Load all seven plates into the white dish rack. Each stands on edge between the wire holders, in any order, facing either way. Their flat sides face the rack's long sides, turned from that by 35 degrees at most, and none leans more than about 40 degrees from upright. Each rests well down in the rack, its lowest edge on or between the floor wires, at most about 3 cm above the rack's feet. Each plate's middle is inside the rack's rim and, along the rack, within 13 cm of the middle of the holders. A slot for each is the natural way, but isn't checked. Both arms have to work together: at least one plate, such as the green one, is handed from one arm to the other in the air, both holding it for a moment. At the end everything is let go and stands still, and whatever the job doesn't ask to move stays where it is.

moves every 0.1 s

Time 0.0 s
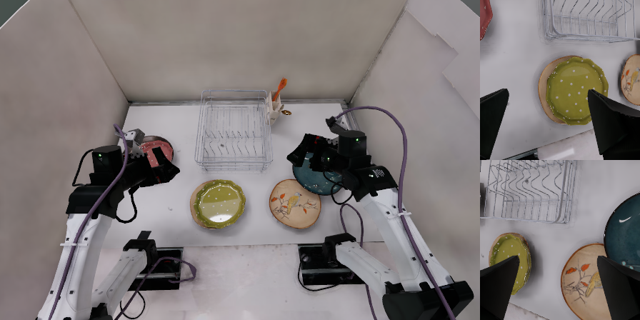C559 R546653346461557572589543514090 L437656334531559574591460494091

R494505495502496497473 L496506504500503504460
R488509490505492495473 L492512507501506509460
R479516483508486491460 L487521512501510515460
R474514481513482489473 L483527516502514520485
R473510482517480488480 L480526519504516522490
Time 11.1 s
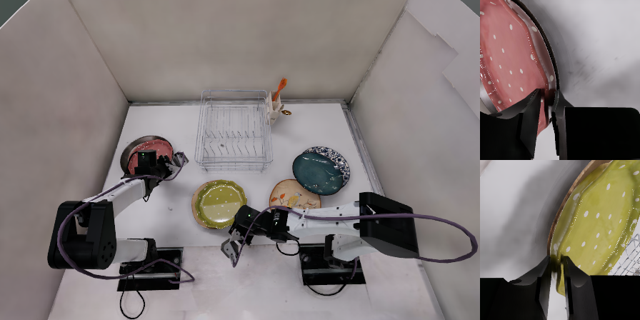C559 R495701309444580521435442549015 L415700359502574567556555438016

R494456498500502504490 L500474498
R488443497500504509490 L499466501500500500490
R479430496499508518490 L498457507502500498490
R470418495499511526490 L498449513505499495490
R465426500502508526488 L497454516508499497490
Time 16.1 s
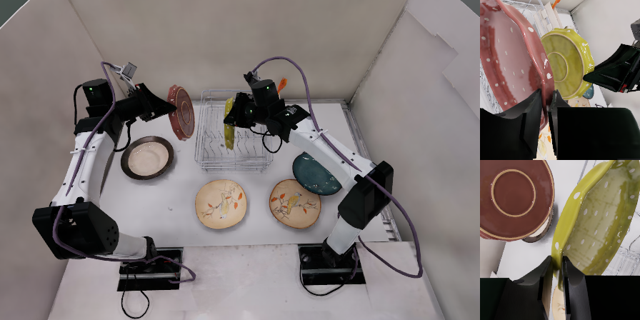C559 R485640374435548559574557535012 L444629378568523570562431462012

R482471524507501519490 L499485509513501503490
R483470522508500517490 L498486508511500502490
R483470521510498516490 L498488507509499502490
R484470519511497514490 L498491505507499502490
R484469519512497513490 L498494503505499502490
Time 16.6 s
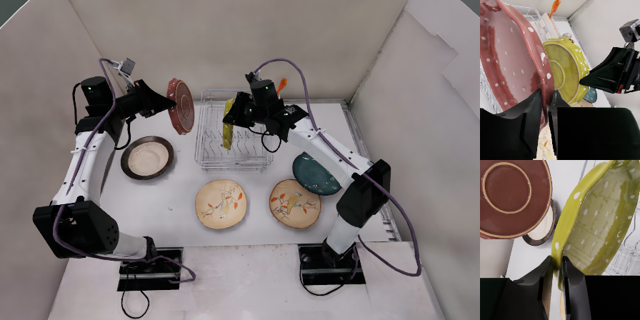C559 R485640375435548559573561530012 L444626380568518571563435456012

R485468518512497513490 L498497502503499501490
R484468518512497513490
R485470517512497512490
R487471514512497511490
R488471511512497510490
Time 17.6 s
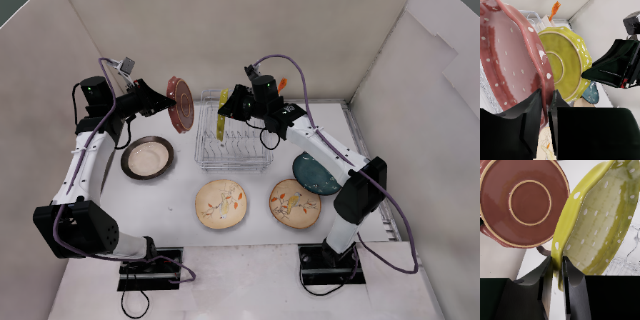C559 R481634380429536560565566538012 L444625381568517571563437455012

R500493503503501502490
R501496501
hold
R502501500
R502502499
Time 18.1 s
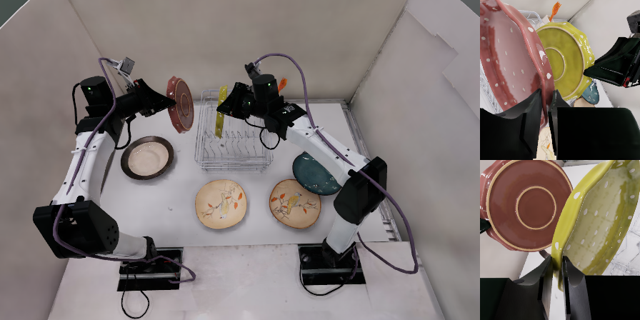C559 R480632380428533561564566540012 L444625381568517571563437455012

R502502499
R502502499
R502502499
R502502499
R502502499
R502502499
R501502499
R501502499
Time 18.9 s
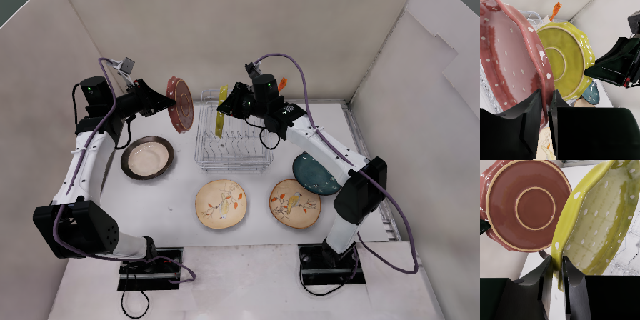C559 R480632381429533562564566539012 L444626381568517572563437455012

R501501498
R499502498501498500490
R498503499503497501490
R498510498503497502490
R497512497504496502490
R498511497505496502490
R498505497505496503490
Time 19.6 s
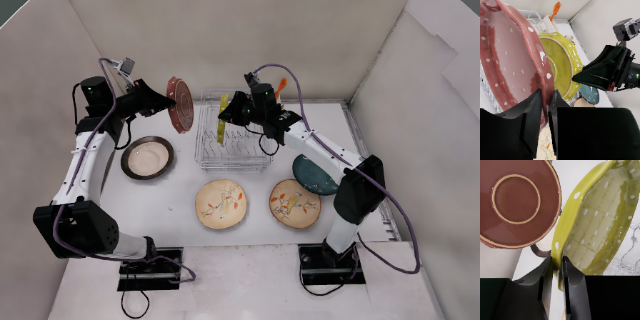C559 R481642380429537561566566537012 L444626381568517571563437455012

R496499498507496504490 L502502499500503500490
R496496498507496504490 L504505499500505500490
R495496498507496504490 L507510500500507498490
R495497498506496504490 L511513500499509496490
R495500497506496503490 L513517501499509493490
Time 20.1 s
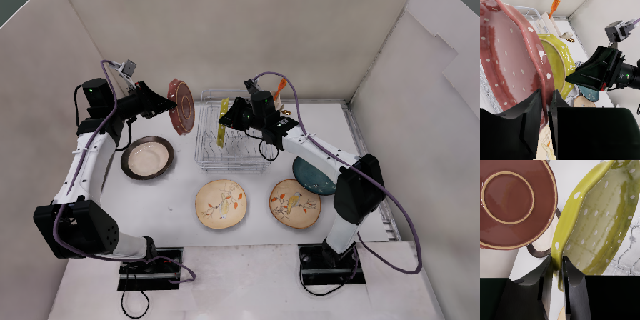C559 R480647380429535561565566538012 L444627380569518570562437454012

R494503496505496502490 L513515504499507490490
R496506496504496501490 L514514506499504487490
R498507496504496499490 L514511506498501485490
R499503497504496500490 L511505506499501488490
R499504497504496499490 L510501506500499489490
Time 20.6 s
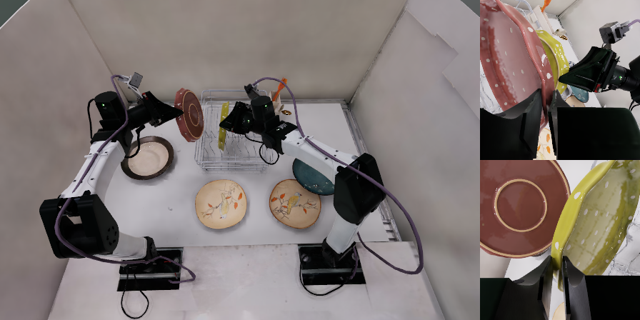C559 R481652380429535561566565539012 L448635379572512568553428457012

R500505497503496498490 L507498506501497490490
R501504498504496498490 L507500506501495491490
R500504498503497497490 L506501505500495491490
R500506498503497497490 L505497505501494492490
R500507499503497496490 L503493505502494493490
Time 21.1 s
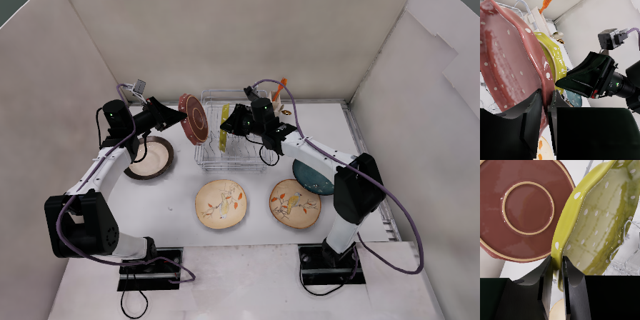C559 R481654380429536560566563540012 L451640380570509571549422461012

R499509499502497496490 L502491505503495494490
R498510499502497496490 L502490504503495495490
R498510499502498496490 L502489504503497496490
R498510499501498496490 L501490504503497496490
R498510499501498496490 L501489504503498497490
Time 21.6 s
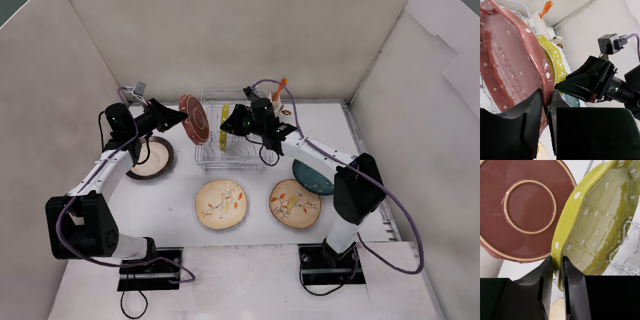C559 R481654379429536560566562541012 L451640380568507573548421463012

R499510500501499496490 L501490504503498497490
R500510500501499496490 L501490503503499498490
R500510500501499496490 L501491503503499498490
R499510500501499497490 L500494502
R500509500 L500496501
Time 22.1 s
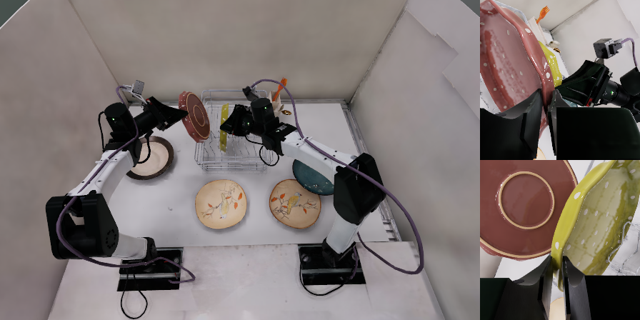C559 R481654379429536560567561543012 L451637381568504574547421461012

R500509500
R500508501
R500507501
R500506501
R500505501 L500502500
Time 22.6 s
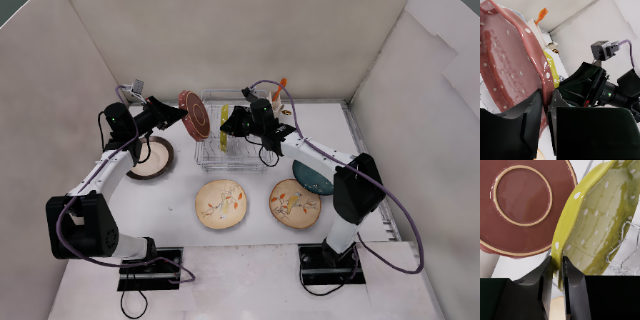C559 R481655379429537560567560544012 L451637381568503574547421460012

R500504501
R500502501
hold
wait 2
R500505501500500498490
R501512502500501496490
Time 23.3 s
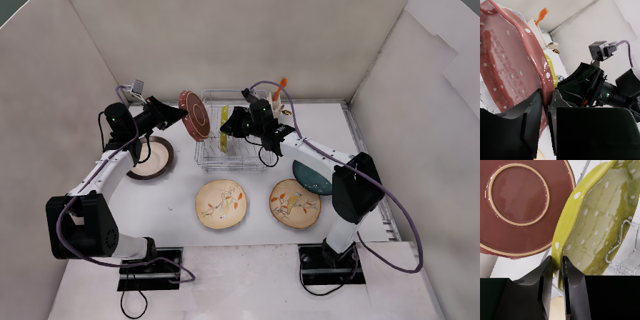C559 R481656379429538560568560543012 L451637381567503574547421461012

R498519502500501494490
R496524502501501492490
R494528500500500491490
R494528499500500491490
R493522498500499493490
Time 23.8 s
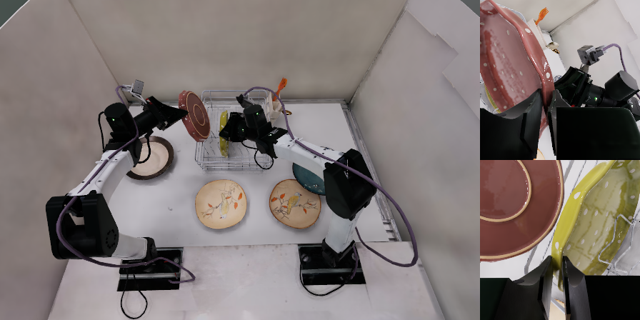C559 R479666380433544560573554542012 L451637381567503574547421461012

R493516498500499495490
R495508498501499497490
R496507498
R497505498499499498515
R497504497499499498515
